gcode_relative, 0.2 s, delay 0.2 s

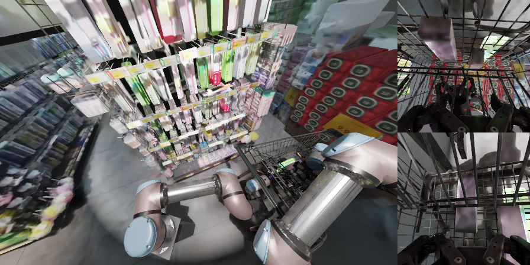R 555 -569 558, -27 2 -96, 83 51 -22, 75. L 537 -441 621, 53 -84 -8, 84 54 0, 88. Camera 106 19 1564, 59 25 -77, 24 -96 -13

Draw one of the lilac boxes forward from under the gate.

T1 G91 G1 X-1.0 Y0.5 Z-1.1 A0.0 B0.0 C0.0 S75.2
